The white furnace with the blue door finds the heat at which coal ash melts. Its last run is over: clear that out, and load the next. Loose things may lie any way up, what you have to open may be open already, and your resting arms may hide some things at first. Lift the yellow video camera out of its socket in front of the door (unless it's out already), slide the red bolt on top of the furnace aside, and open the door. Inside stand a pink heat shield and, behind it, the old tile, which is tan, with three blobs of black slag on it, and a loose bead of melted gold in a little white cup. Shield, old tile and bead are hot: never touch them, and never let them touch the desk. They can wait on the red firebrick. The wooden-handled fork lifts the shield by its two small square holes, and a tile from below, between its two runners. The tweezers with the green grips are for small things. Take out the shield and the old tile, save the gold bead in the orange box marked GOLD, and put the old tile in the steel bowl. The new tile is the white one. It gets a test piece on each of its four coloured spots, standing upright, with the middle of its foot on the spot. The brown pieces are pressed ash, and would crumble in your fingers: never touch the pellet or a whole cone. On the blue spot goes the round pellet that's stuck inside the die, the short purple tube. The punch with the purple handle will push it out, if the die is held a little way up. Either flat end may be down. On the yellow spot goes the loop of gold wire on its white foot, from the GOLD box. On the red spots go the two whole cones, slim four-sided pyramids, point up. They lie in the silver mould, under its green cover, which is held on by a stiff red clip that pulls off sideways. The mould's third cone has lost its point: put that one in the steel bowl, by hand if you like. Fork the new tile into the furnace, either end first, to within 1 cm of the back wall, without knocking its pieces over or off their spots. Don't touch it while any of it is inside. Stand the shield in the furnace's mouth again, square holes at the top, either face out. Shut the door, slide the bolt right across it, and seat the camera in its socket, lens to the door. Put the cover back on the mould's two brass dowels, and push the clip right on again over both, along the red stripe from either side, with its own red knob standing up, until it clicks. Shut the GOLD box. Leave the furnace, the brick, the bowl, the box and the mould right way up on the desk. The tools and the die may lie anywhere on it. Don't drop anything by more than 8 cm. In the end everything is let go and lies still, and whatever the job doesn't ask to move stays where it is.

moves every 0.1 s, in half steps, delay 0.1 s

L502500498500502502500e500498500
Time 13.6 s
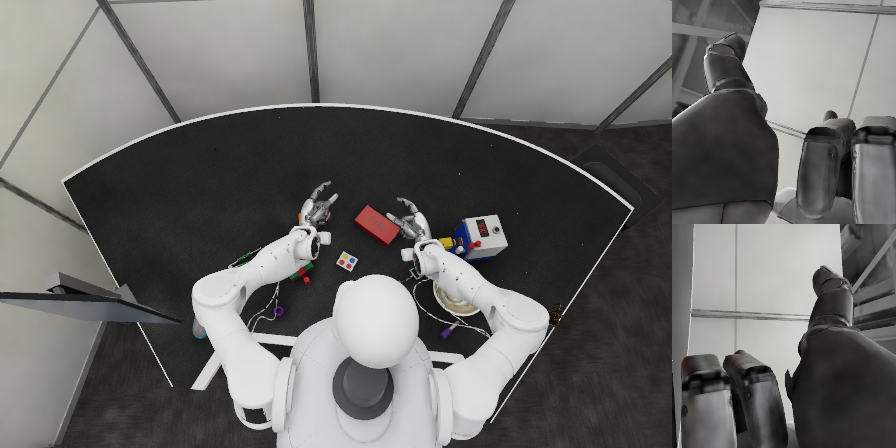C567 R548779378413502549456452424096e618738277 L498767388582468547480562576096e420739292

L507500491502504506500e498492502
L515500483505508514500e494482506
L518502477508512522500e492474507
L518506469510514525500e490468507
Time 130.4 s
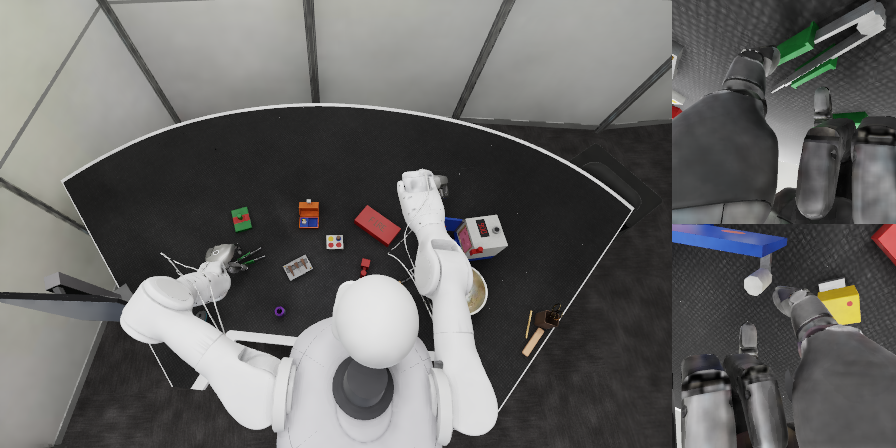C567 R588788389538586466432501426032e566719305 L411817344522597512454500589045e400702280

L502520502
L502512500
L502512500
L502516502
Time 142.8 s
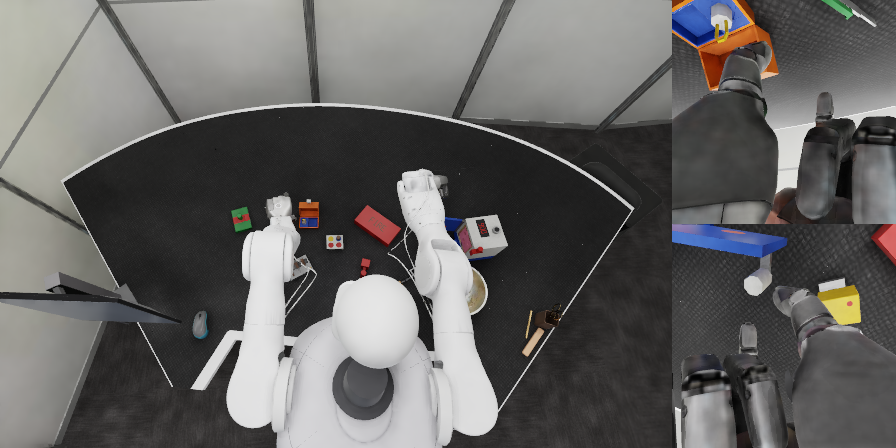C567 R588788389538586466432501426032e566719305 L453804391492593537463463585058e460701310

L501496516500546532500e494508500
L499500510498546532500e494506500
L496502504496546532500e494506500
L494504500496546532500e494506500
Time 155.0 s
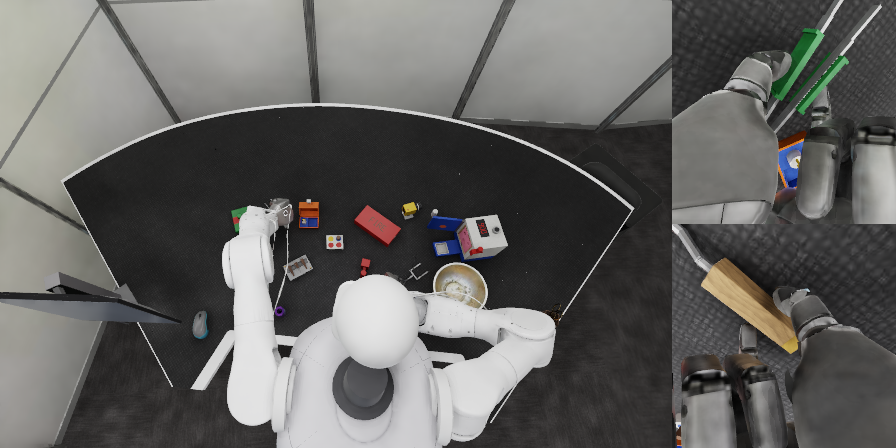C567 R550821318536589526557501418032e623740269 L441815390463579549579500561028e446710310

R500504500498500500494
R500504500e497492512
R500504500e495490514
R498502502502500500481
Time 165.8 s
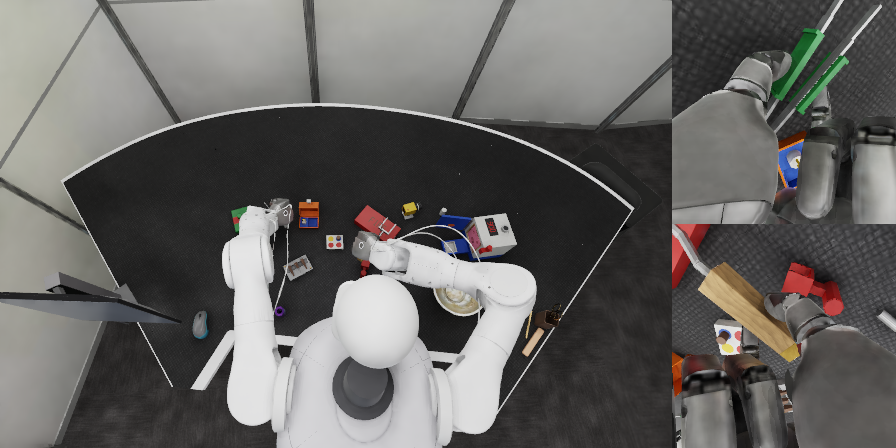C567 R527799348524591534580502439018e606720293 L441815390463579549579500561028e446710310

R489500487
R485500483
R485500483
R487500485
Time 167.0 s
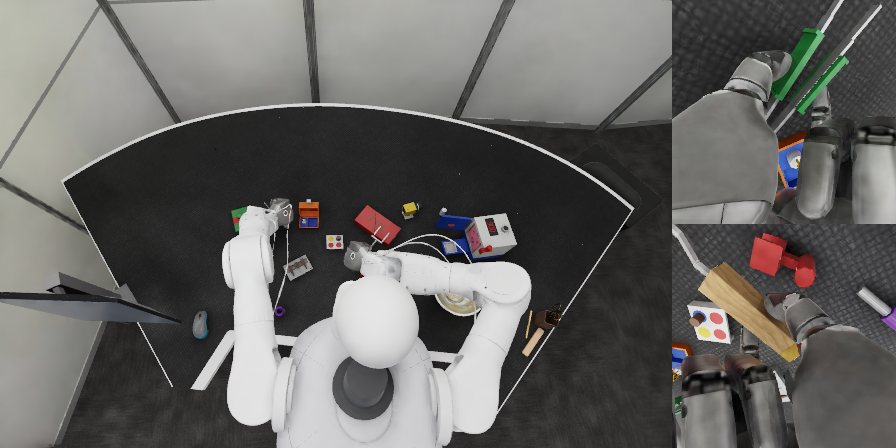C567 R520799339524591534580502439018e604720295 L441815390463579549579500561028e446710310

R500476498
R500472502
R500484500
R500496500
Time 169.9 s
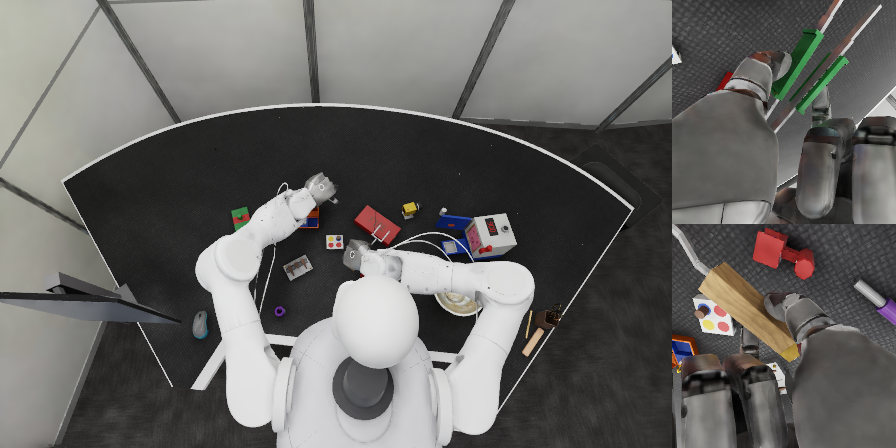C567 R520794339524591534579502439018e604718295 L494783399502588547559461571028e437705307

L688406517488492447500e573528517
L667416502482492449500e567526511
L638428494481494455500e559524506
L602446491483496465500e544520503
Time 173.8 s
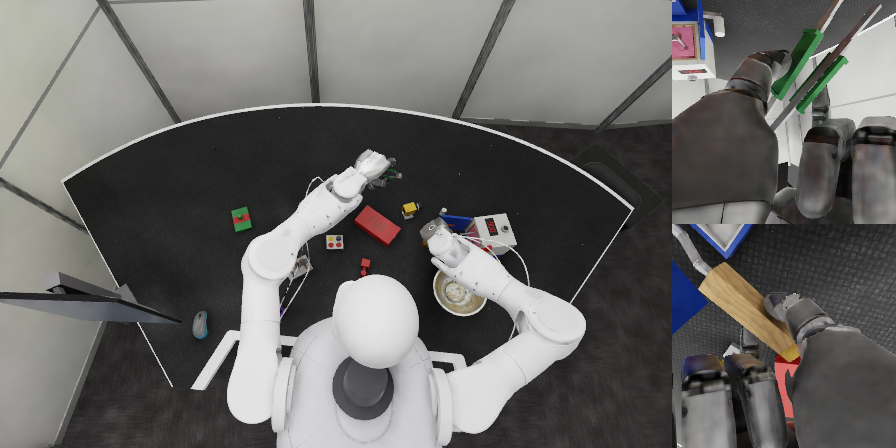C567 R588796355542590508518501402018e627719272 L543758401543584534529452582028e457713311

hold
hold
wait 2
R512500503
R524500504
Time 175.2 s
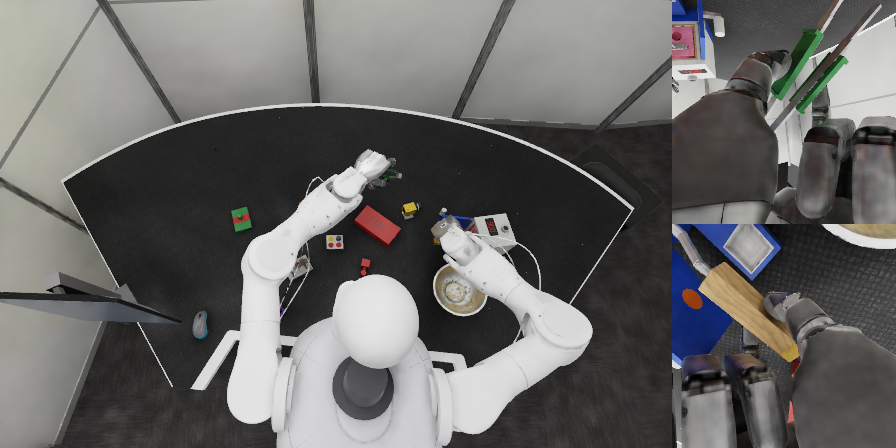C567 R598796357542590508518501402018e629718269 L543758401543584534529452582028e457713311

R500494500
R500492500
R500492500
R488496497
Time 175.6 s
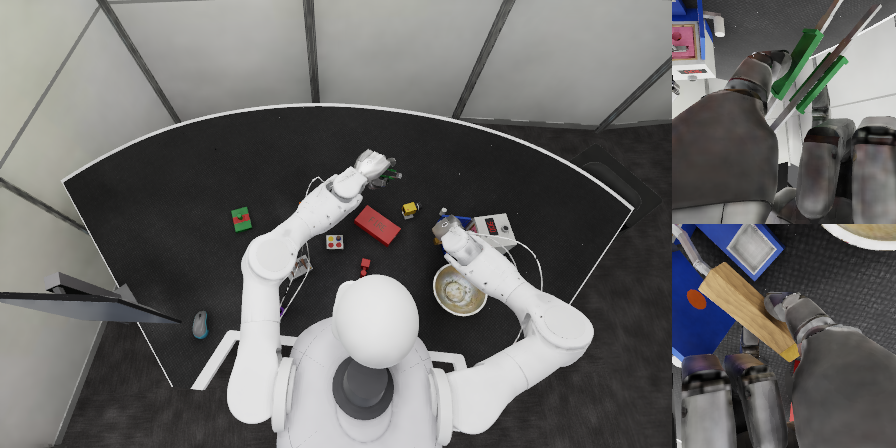C567 R598795357542590508518501402018e629717269 L543758401543584534529452582028e457713311

R478500496
R476502496
R478500496
R478500496
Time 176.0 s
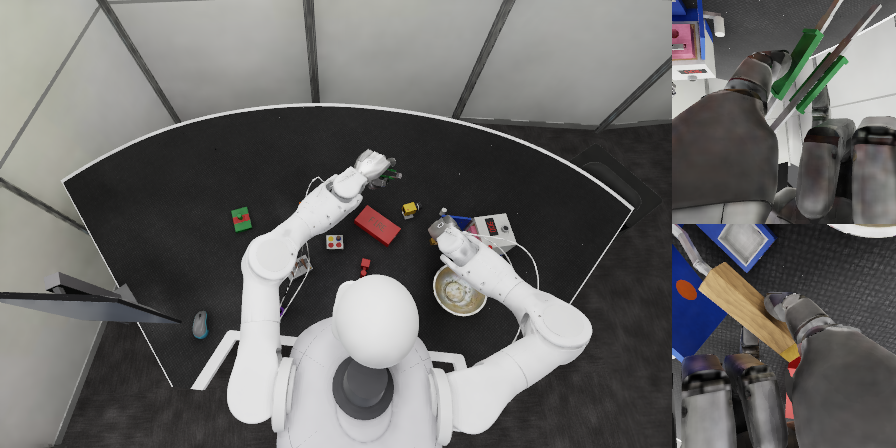C567 R594795356542590508518501402018e629717270 L543758401543584534529452582028e457713311

R480500495
R484500497
R486502497
R486502497
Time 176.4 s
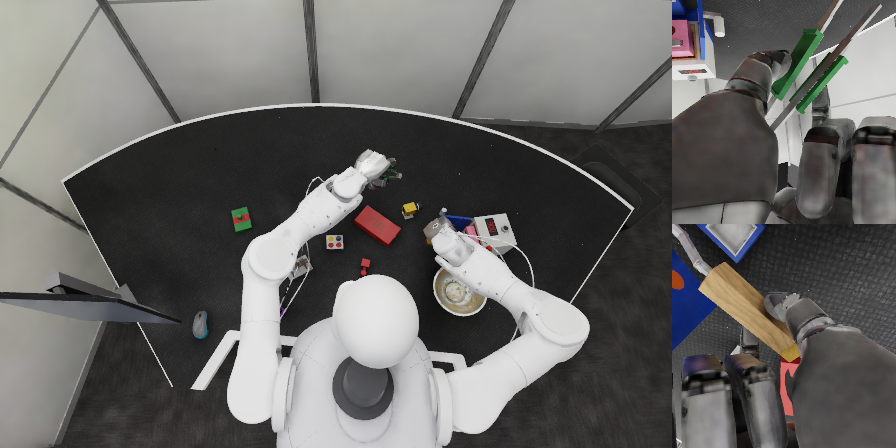C567 R590795356542590508518501402018e628718271 L543758401543584534529452582028e457713311

R486500497
R488500497
R490500497
R490500497
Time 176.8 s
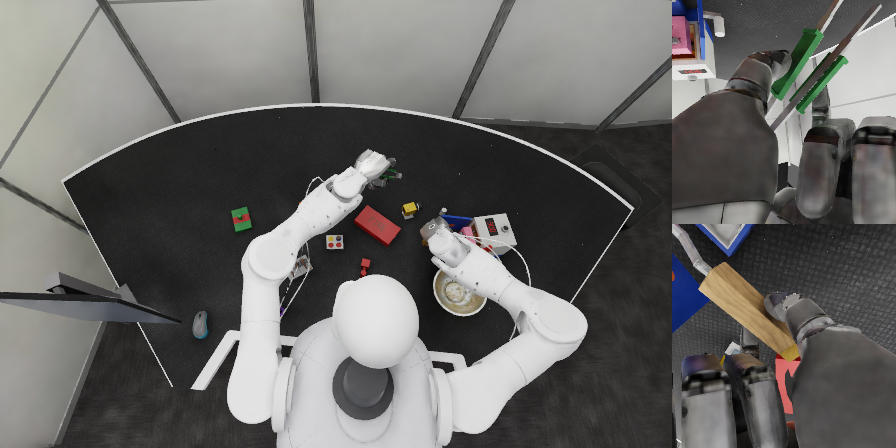C567 R587795355542590508518501402018e627718272 L543758401543584534529452582028e457713311

R492500499
R494502498
R494502498
R492500497
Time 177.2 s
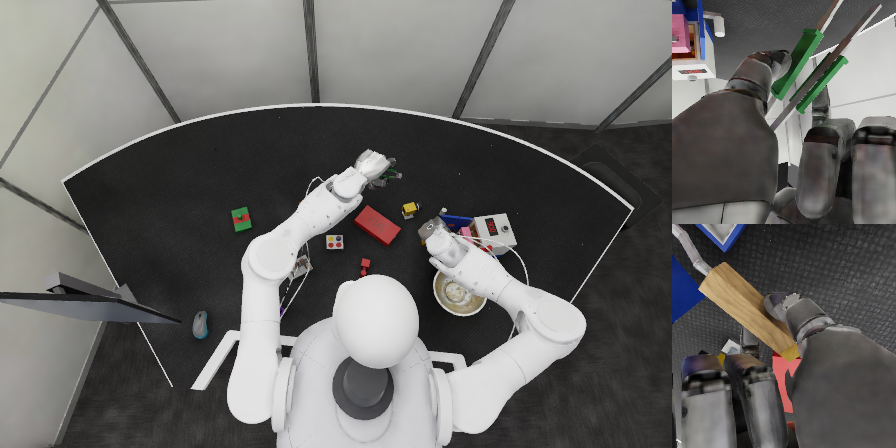C567 R586795355542590508518501402018e627718272 L543758401543584534529452582028e457713311

R492500497
R492500499
R492500499
R492500499
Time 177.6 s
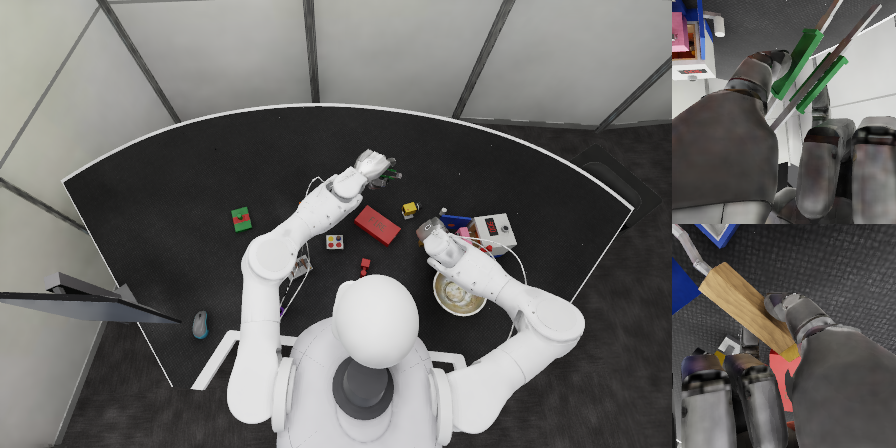C567 R584795355542590508518501402018e626719273 L543758401543584534529452582028e457713311

R492502499
R492502497
R492500497
R496500498
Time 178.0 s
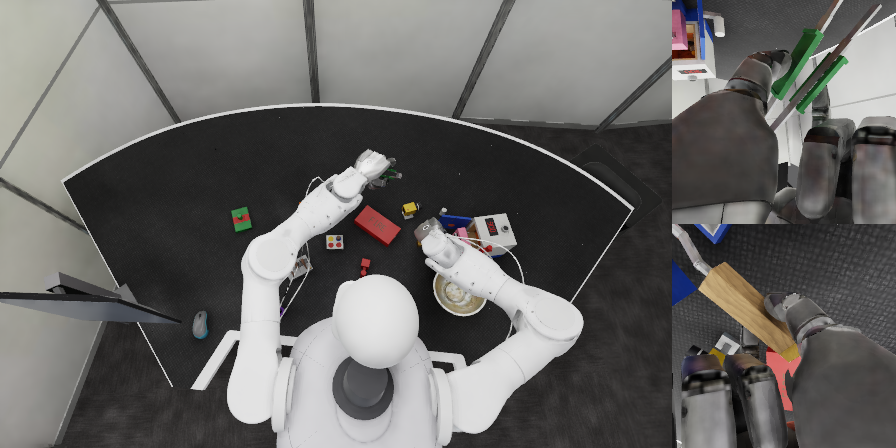C567 R582795354542590508518501402018e626719274 L543758401543584534529452582028e457713311

Re502510496
Re502510496
hold
hold
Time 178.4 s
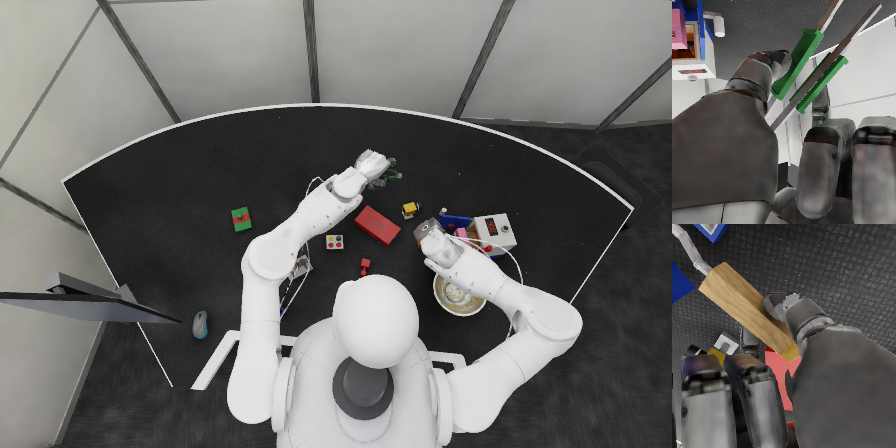C567 R582795354542590508518501402018e626720273 L543758401543584534529452582028e457713311

hold
hold
hold
hold
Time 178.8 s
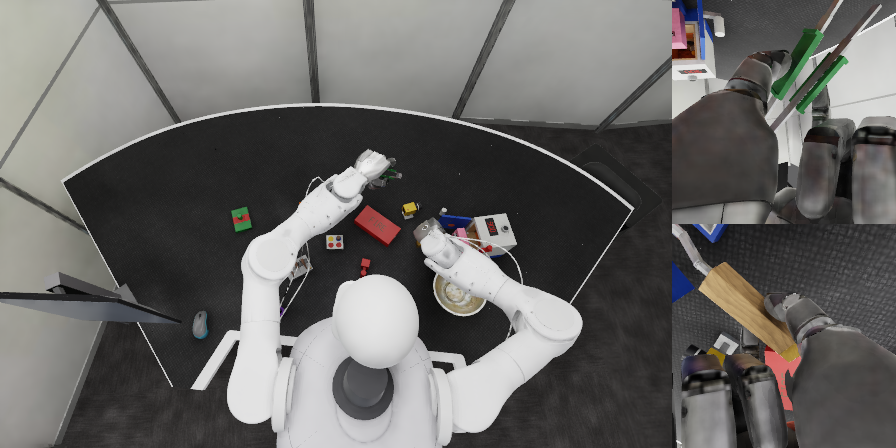C567 R582795354542590508518501402018e626720274 L543758401543584534529452582028e457713311

hold
R488500501500498502490e496498504
R456496501498492506490e487490519
R414492498495486514490e475476536
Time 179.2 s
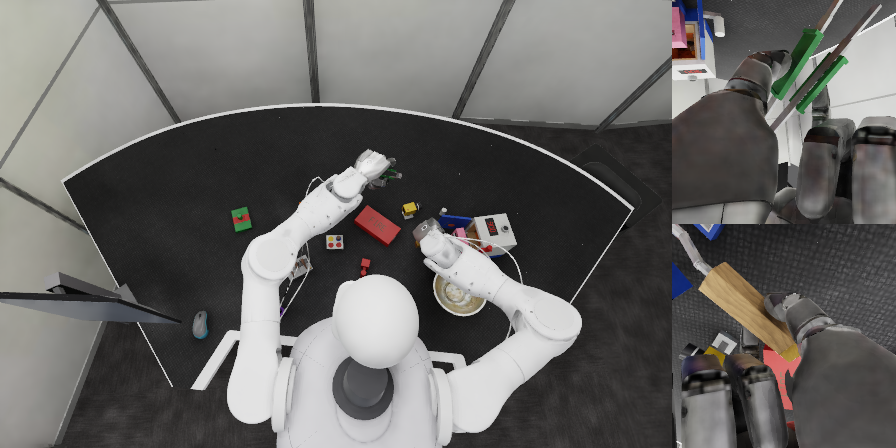C567 R580795354541591509519501402018e625719275 L543758401543584534529452582028e457713311

R385490492493482517490e463462549
R373484485493480517490e450448558
R374482477491480513490e440430558
R392480472490482507490e428416553
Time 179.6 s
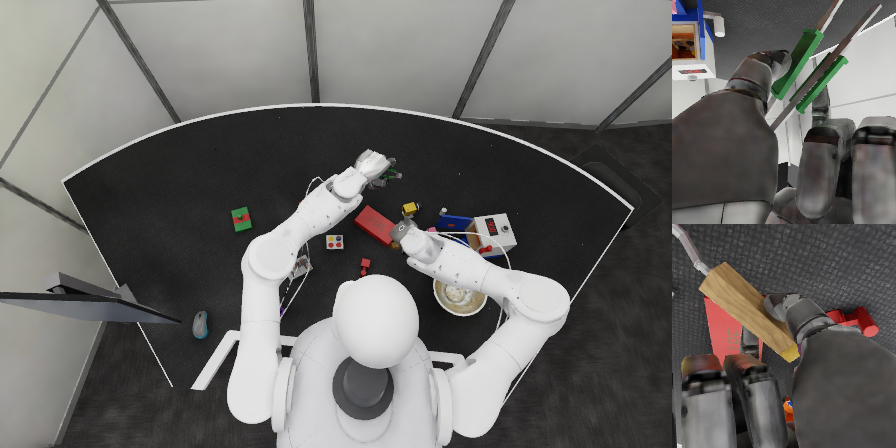C567 R555793351529595508532498405018e616710285 L543758401543584534529452582028e457713311

R422480472492488503490e421404542
R456480479494496496490e414396526
R489476493499506490490e411394510
R517468507505514486490e410398496
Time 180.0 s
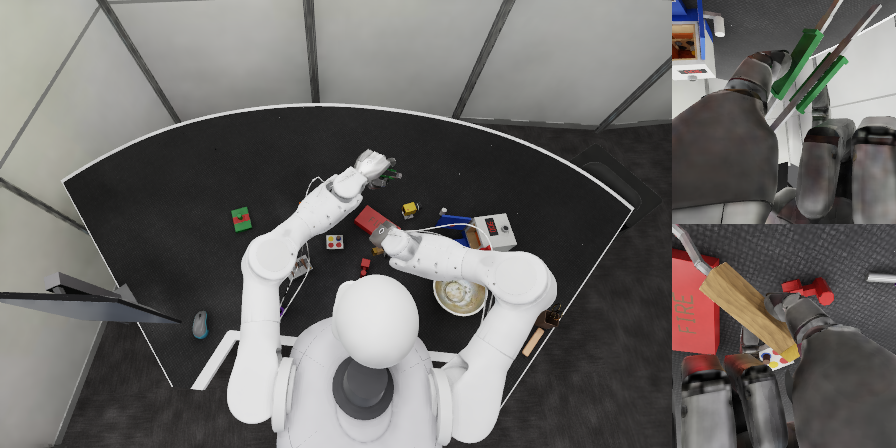C567 R541788346528596503537492408018e599689292 L543758401543584534529452582028e457713311

R537460519509518485490e414406482
R550454528513520487490e424420473
R552452528515520489490e436436473
R542460525513516491490e452456475
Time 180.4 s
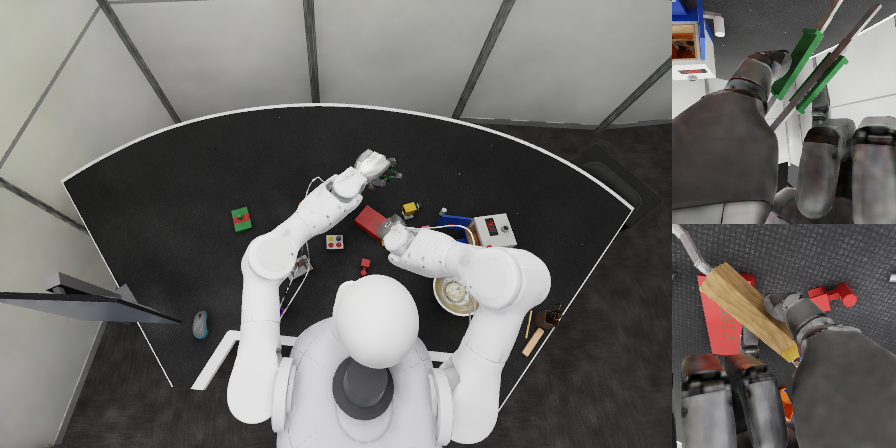C567 R550780350538592505523496403018e582671289 L543758401543584534529452582028e457713311

R527474516510508493490e473476486
R509490507e492492495
hold
hold
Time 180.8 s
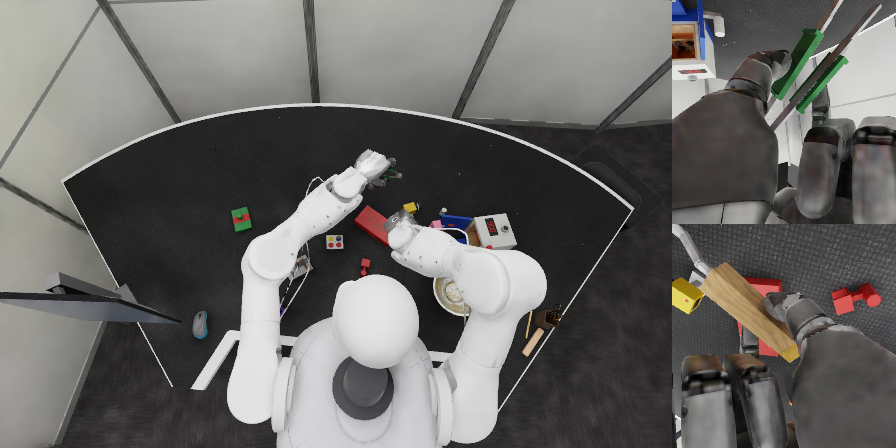C567 R555775353542590508518500402018e577666286 L543758401543584534529452582028e457713311

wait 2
R496500502500500502490e502502500
R484502507500492504490e506506504
R471504514503482508490e509510507
R457506521505474510490e511516511
R448506524505466512490e515522515
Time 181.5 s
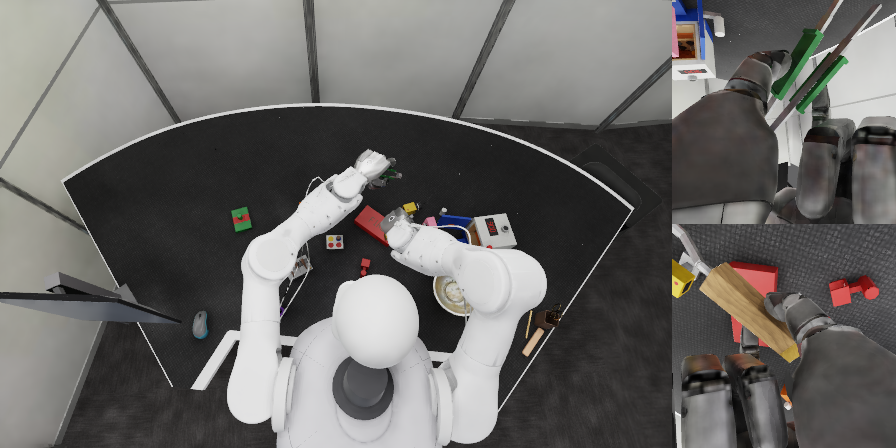C567 R550776355537592513527503404018e578668288 L543758401543584534529452582028e457713311

R439508522503460514490e517526517
R437508521505456514490e519530519
R437508515507452512490e521534519
R441508510507448510490e523538518
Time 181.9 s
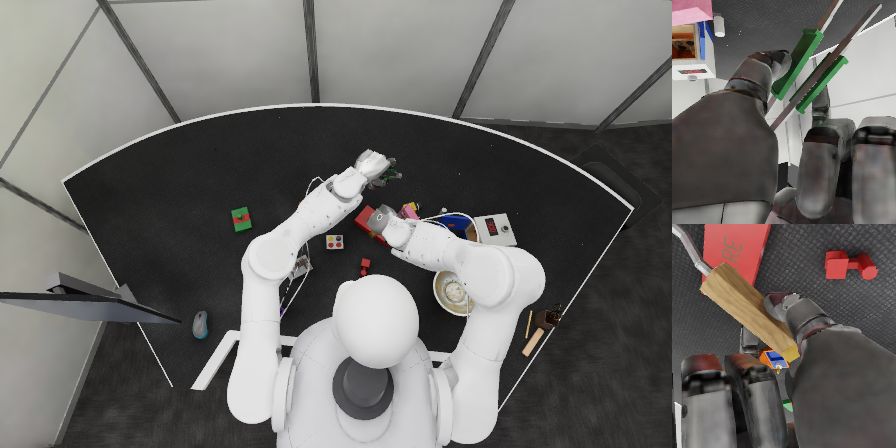C567 R537778360522594527555510417018e582674291 L543758401543584534529452582028e457713311

R448510506507446508490e525540518
R458512499506446506490e525542516
R470518494506446502490e525544514
R483522491506446498490e523544512
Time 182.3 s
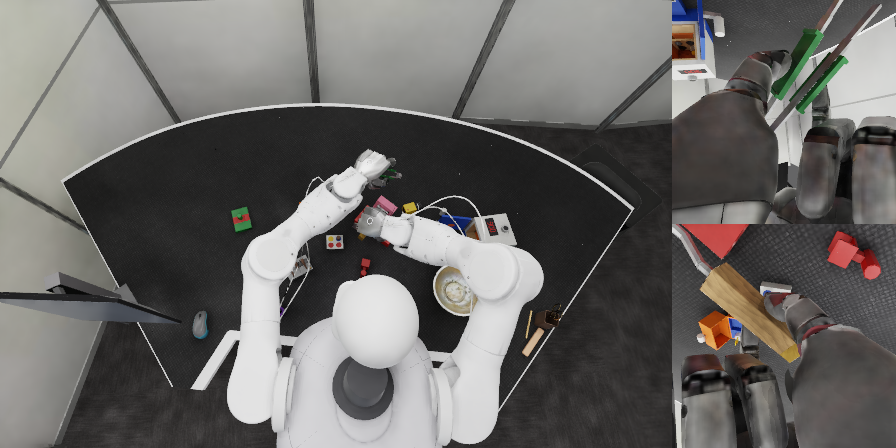C567 R526780361505593537583517447018e587682295 L543758401543584534529452582028e457713311

R497526490508448495490e523544510
R509530489507452491490e523542508
R521534488505456488490e521540507
R529534490505460488490e518536505
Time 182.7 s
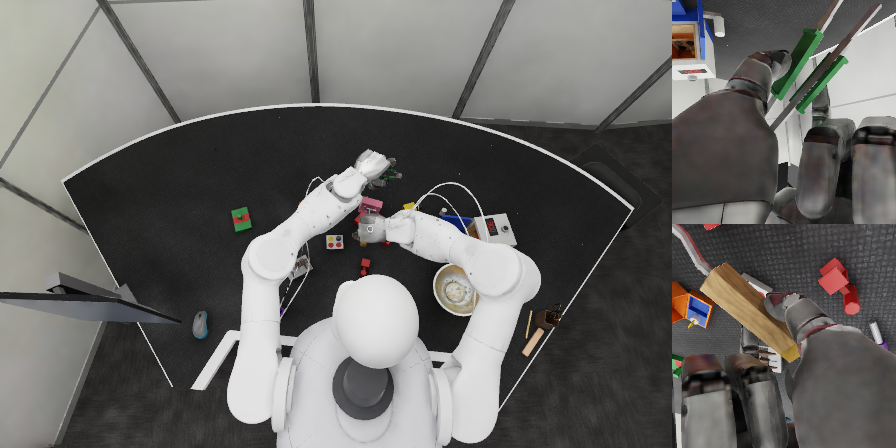C567 R526786359494591541598514483018e592691297 L543758401543584534529452582028e457713311

R531534492505466488490e518532503
R534530494505472486490e514528501
R532526496503478488490e512522499
R524518496501484492490e508516499
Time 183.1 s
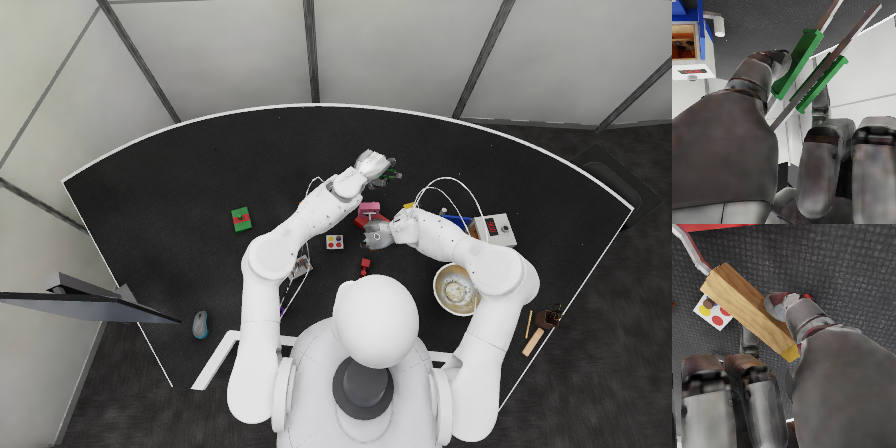C567 R533793357493590543600504508018e595698298 L543758401543584534529452582028e457713311

R514512497502490496490e506510500
R506504500e502504500
hold
hold
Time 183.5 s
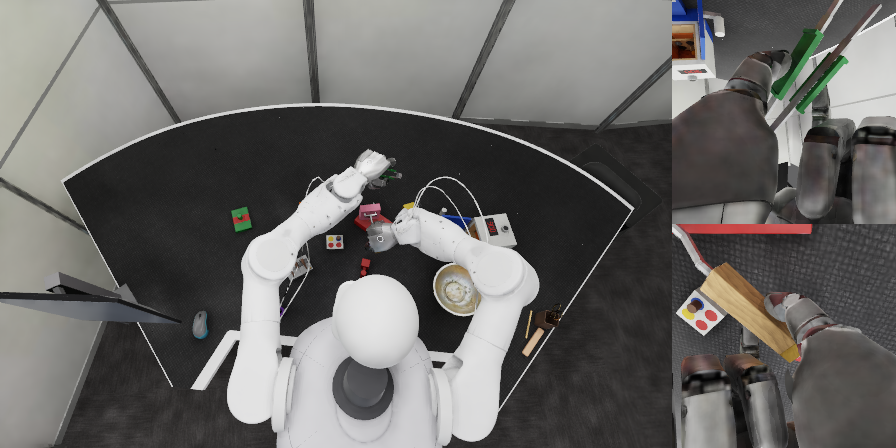C567 R536795357493590543599501514018e596700298 L543758401543584534529452582028e457713311

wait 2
R500494500
R498486500502502500490
R500502498e482482503
R500522500e471490510
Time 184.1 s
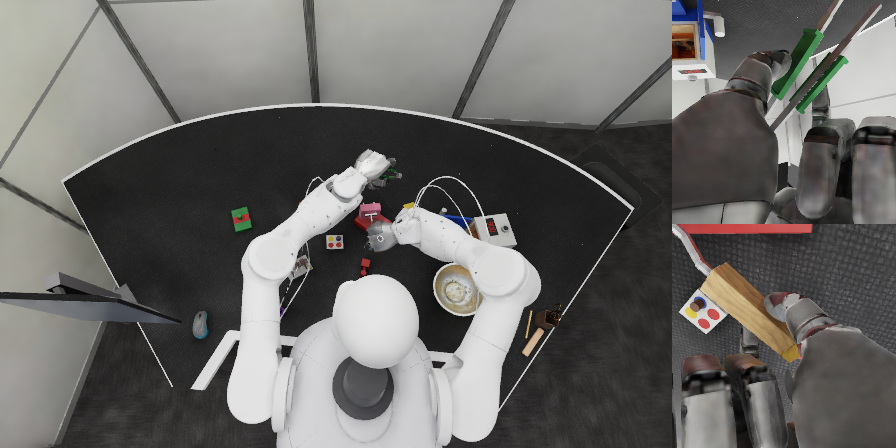C567 R535794357493589544599501513018e596699297 L543758401543584534529452582028e457713311

R498528500
R500520500
R500510500
R500506500e482492505
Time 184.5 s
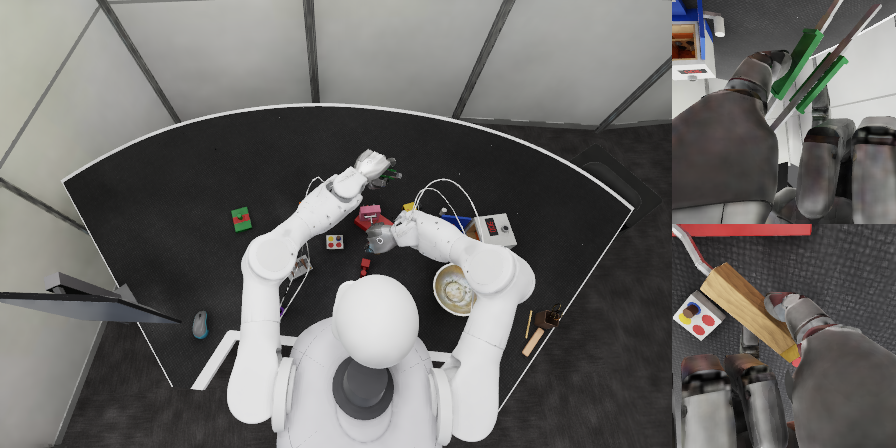C567 R536798357493589544599501513018e592698299 L543758401543584534529452582028e457713311

R500508500e480492505
R501504488
R502502476
R504500474
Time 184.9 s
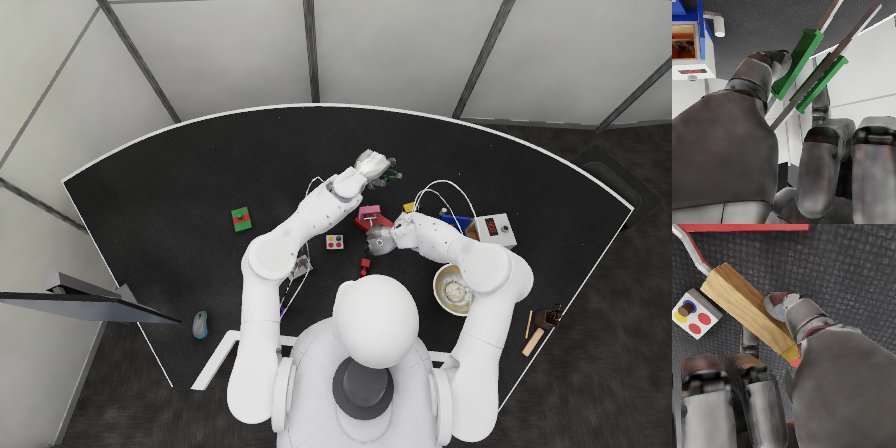C567 R535799355493589544599501513018e591697299 L543758401543584534529452582028e457713311

R503500484
R503500484e492482499
R505500480e490478497
R502498478
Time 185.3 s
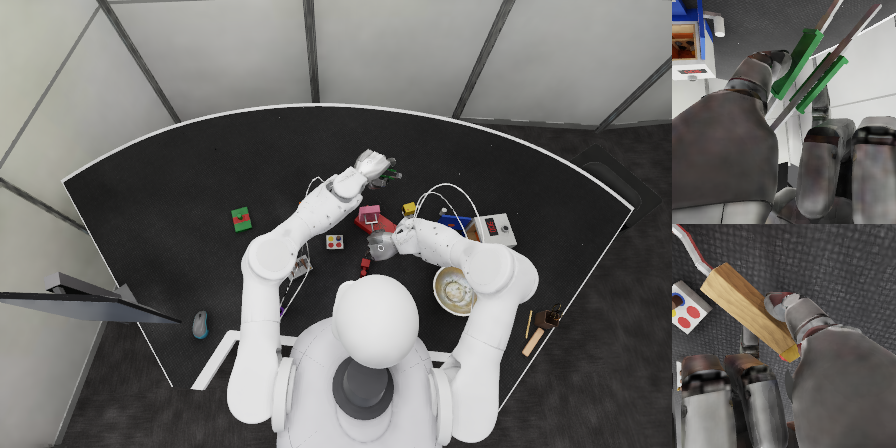C567 R536799350493589544599501513018e592694298 L543758401543584534529452582028e457713311

R503500480
R503500484
R503500486
R503500486e486482499
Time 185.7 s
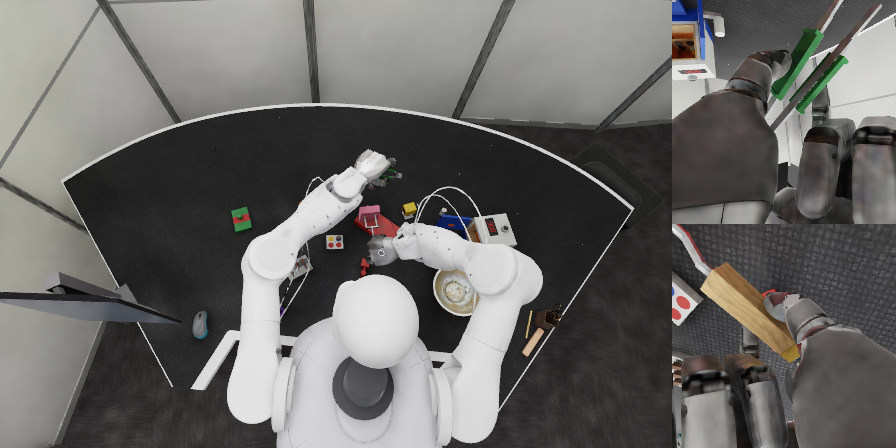C567 R536799346493589544599501513018e592691297 L543758401543584534529452582028e457713311

R503502488e480480501
R501500488
R501500488
R503500492
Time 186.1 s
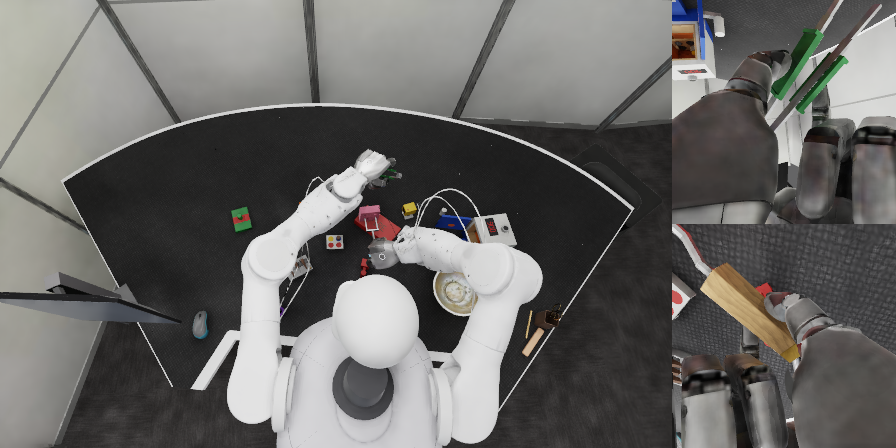C567 R537799343493589544599501513018e590689297 L543758401543584534529452582028e457713311

R502488496
R502476500e486474495
R502472502e483470493
R500484500
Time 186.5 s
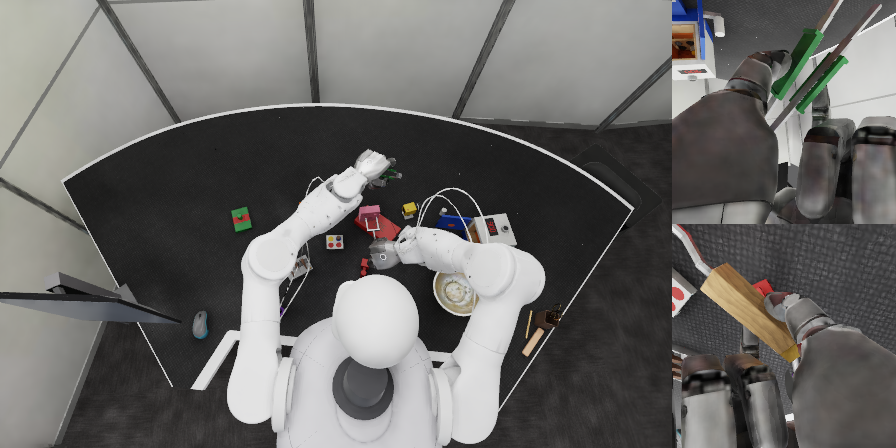C567 R537796343493589544599501513018e589686296 L543758401543584534529452582028e457713311

hold
hold
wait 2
R496504498e502504502
R488508495498506504490e508512503
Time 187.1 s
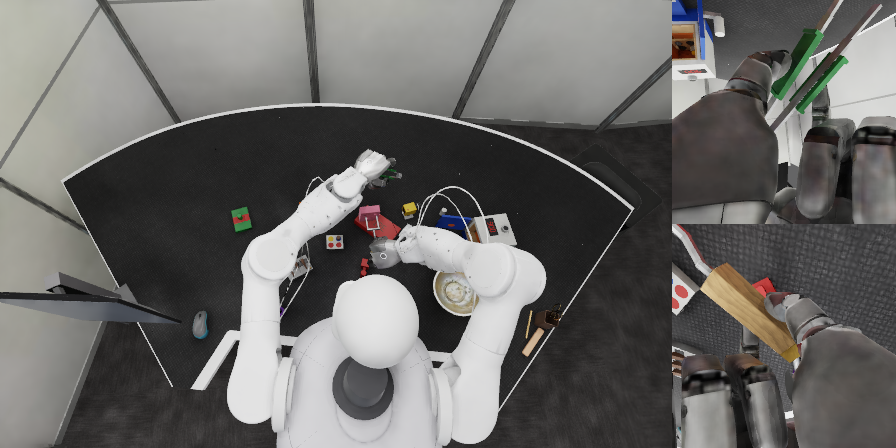C567 R537795343493589544599501513018e589684295 L543758401543584534529452582028e457713311

R475512492499514508490e516522503
R467516490499520510490e524530504
R461518489497526512490e532540502
R461516487497532514490e538548499
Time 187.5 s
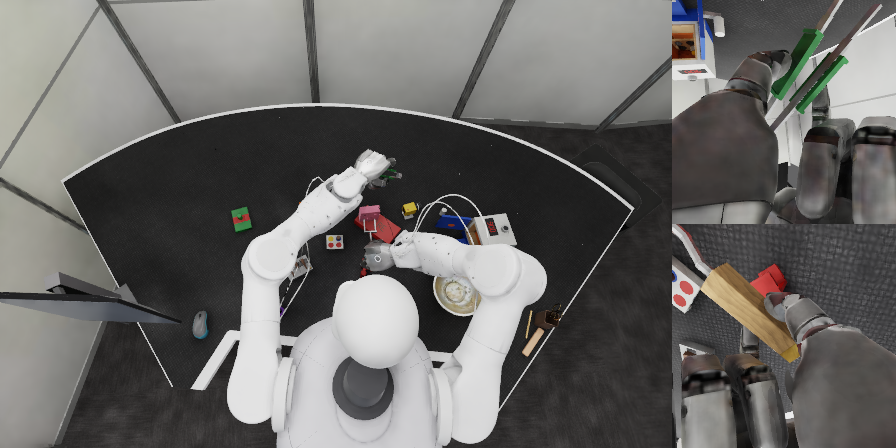C567 R531797341493590544600507502018e593690296 L543758401543584534529452582028e457713311

R465512486497536512490e544554495
R473508488495540510490e545558491
R483504491495542510490e547560487
R498500494496544506490e549562480
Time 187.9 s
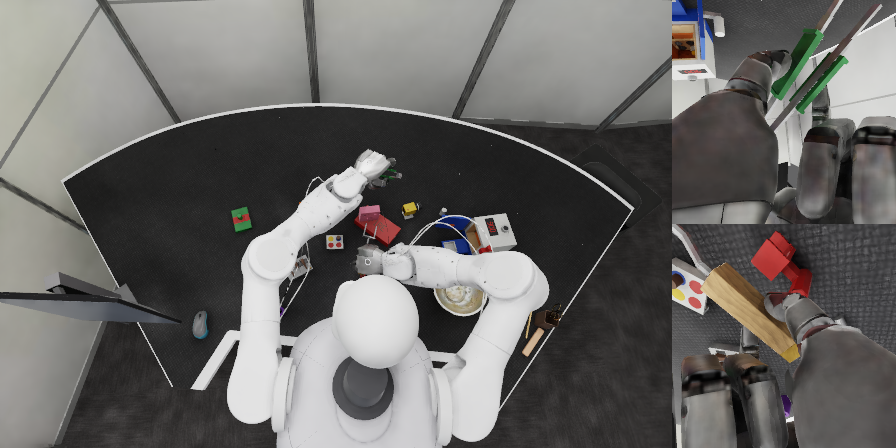C567 R524800338497590543595516474018e602701295 L543758401543584534529452582028e457713311

R512496495494546502490e548562474
R528496494494544500490e546558469
R544492495496544496490e545554463
R556492496495542492490e541548461
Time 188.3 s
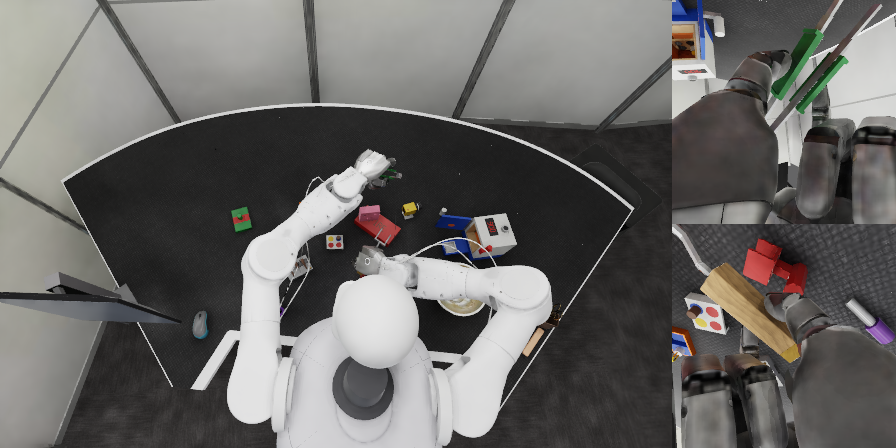C567 R528799336510592539581515443018e612714289 L543758401543584534529452582028e457713311

R564490493495540490490e539542459
R568490491495536488490e535536459
R568490491495530486490e529528462
R563492489497526486490e524522466
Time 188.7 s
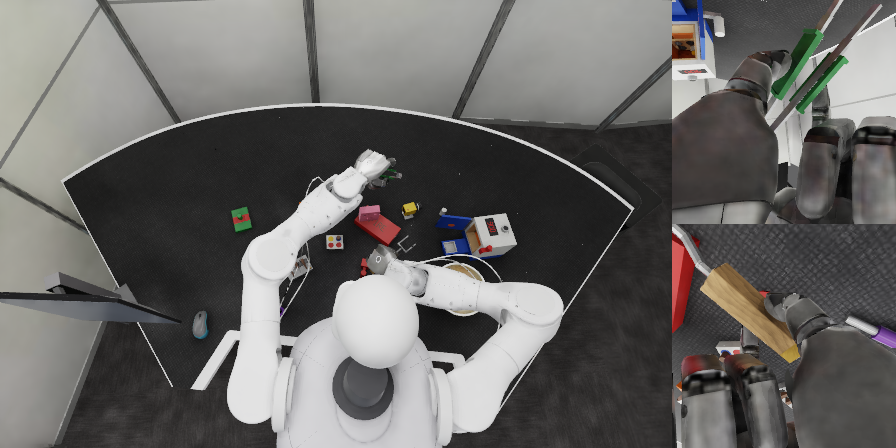C567 R541796335527591530562507422018e620722280 L543758401543584534529452582028e457713311

R555492490497520488490e520516470
R541494491497514492490e514510477
R524496494500508496490e509506487
R510498499e502502496
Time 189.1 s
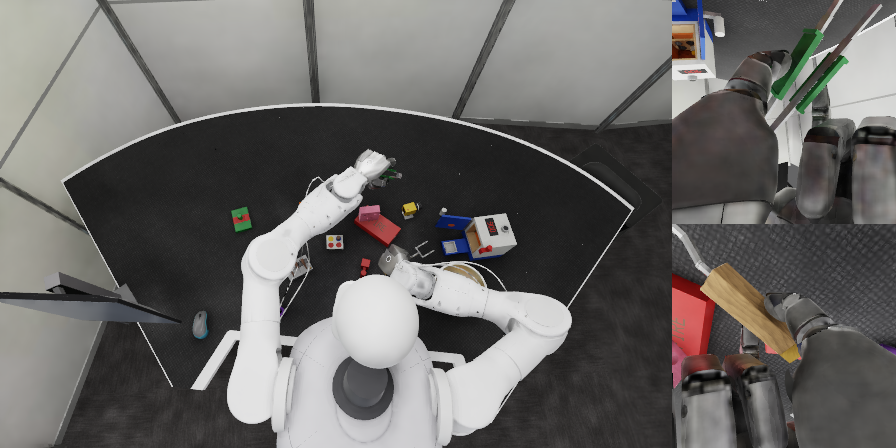C567 R552795333537590524552502414018e624726275 L543758401543584534529452582028e457713311

hold
hold
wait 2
R511506513500506500490e498502502
R539524543498518500490e496506504
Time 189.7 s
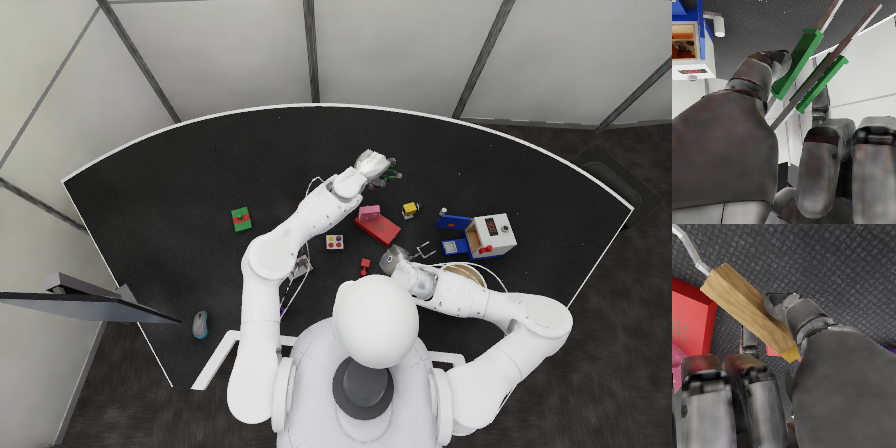C567 R553795333538589524551502414018e624726274 L543758401543584534529452582028e457713311

R573542573498532500490e492510507
R600550587500540500490e492510507
R612550586500542500490e492512507
R601540567500536500490e492510507
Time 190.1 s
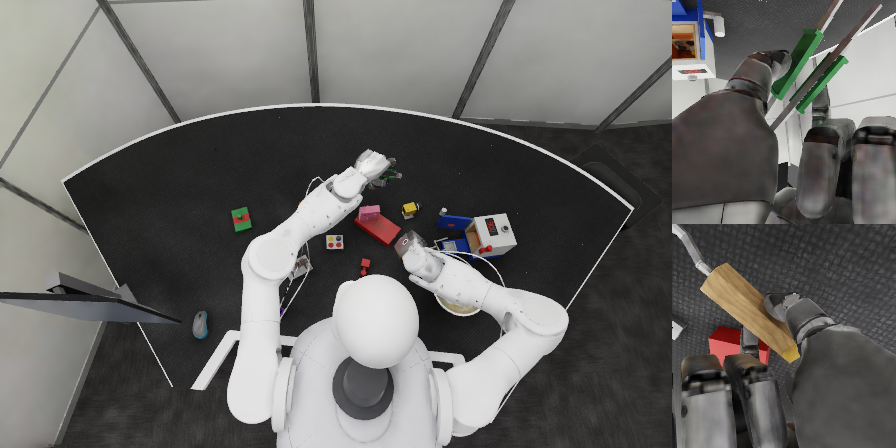C567 R570804349543590513528501404018e623728276 L543758401543584534529452582028e457713311

R567524539502522500490e496506504
R523508514502508500490e498502500
hold
hold
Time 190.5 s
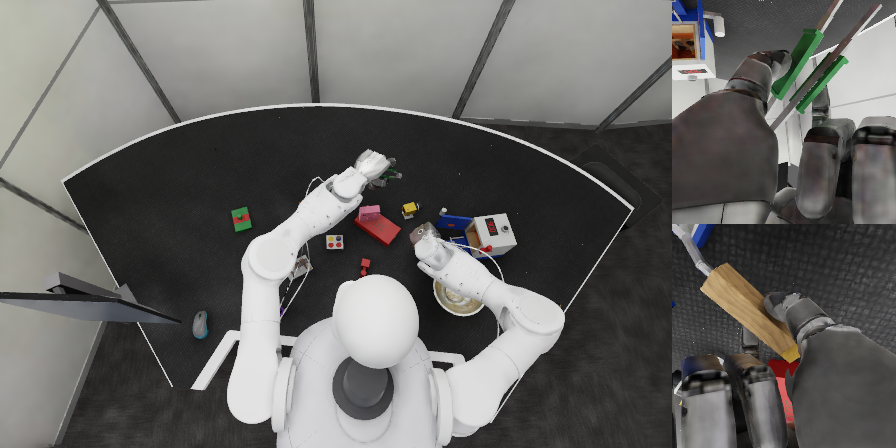C567 R582808356544589508514502401018e622729276 L543758401543584534529452582028e457713311

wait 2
R512500501
R522498500498502502490
R528498502
R526500504
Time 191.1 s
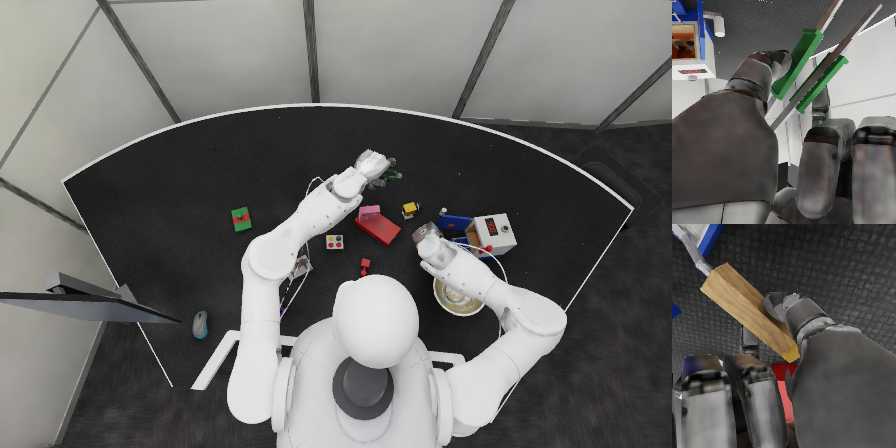C567 R585808356544590507513501401018e623728275 L543758401543584534529452582028e457713311

R526500504
R518498503
R518498503
R524500504
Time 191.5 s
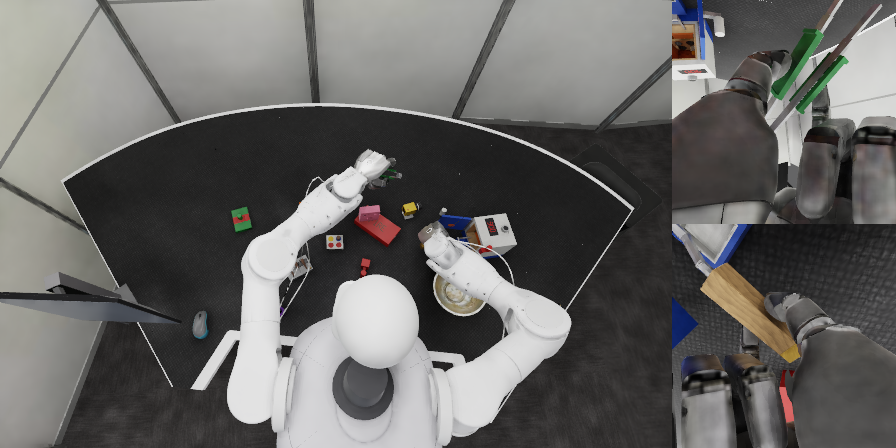C567 R590808357543590507513501401018e625727274 L543758401543584534529452582028e457713311

R528500504
R518500503
R518500505
R524500504
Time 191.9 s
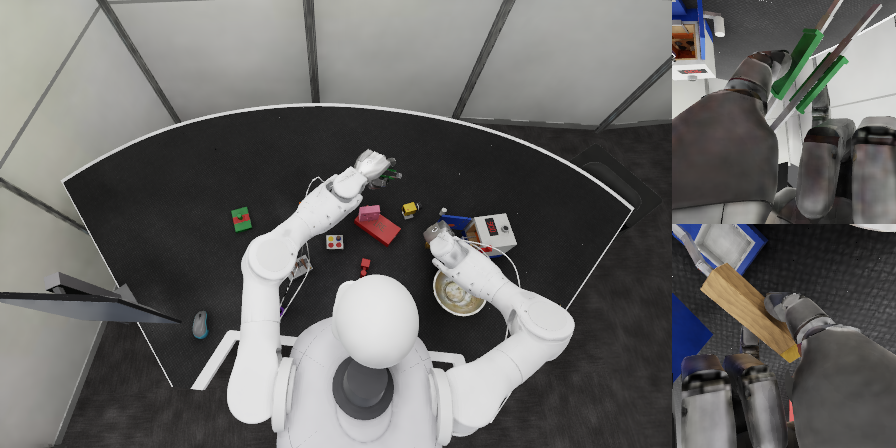C567 R594808358543590507513501401018e626727272 L543758401543584534529452582028e457713311

R528498504
R518498503
R518500503
R524500504
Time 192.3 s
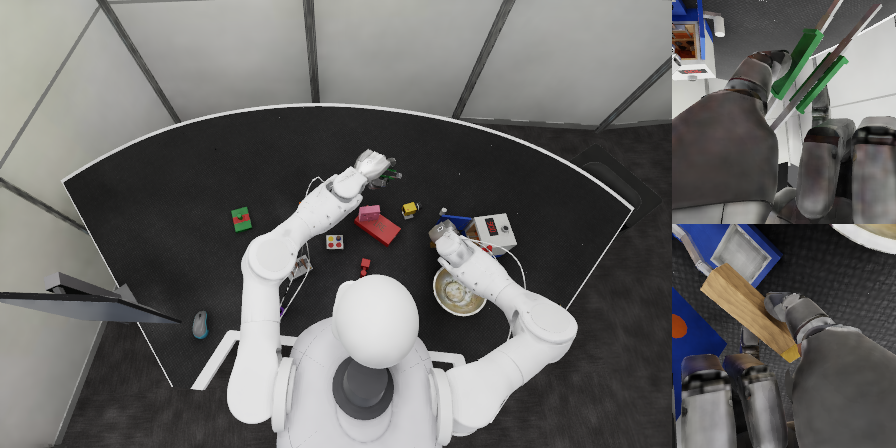C567 R599808358543590507513501401018e627726271 L543758401543584534529452582028e457713311

R530500504
R518500503
R518498503
R524498504
